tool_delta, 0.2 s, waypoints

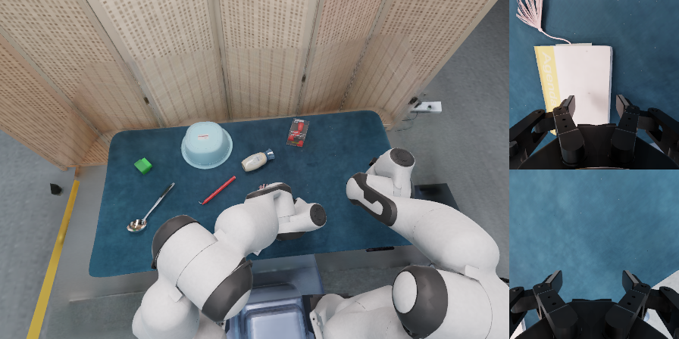R 427 1011 365, 0 100 1, 82 1 -57, 80. L 90 1114 266, -34 93 12, 77 35 -53, 57. Camera 1165, 1 91 43, 100 -1 0

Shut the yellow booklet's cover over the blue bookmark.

R505500501500500499500 L504502473499501500528
